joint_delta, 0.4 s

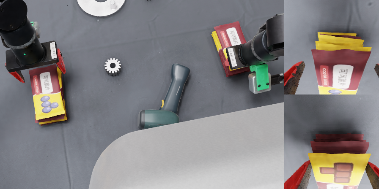R joints 18 132 -57 -36 -81 -103, 405 -252 50, 21 0 -98, -2 100 -1, 66. L joints -28 149 -95 4 87 -56, 459 230 74, -18 1 -98, 1 -100 -1, 92. Camera 156 57 785, 27 -6 -96, -22 -98 0

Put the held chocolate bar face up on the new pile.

R500501498503503493520 L501500500500498500460
